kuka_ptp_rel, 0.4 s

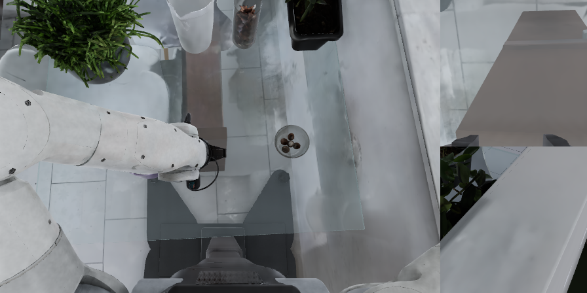R joints -13 -28 61 -45 10 37 80, 563 -500 409, 72 41 -56, 50 -87 1, 80. L joints 141 77 -119 -127 -3 7 -25, 312 63 100, 19 -10 -98, 1 99 -10, 31. Camera 157 12 855, 22 0 -97, 0 -100 0

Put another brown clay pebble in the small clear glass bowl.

R: GRIP(79.6)
L: PTP_REL {A1 -4.31, A2 -4.30, A3 9.57, A4 -6.15, A5 7.93, A6 2.77, A7 2.84}
L: GRIP(32.3)
